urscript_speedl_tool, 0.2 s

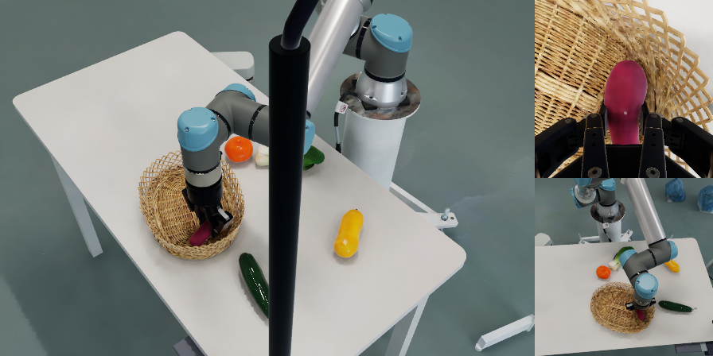R -131 981 770, 0 100 0, 73 0 -69, 36. Camera 1012, 0 73 69, 100 0 0

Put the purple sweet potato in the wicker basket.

speedl(in_tool([-0.001, 0.000, -0.003, 0.00, 0.00, 0.00]), a=5)
rq_move(63)
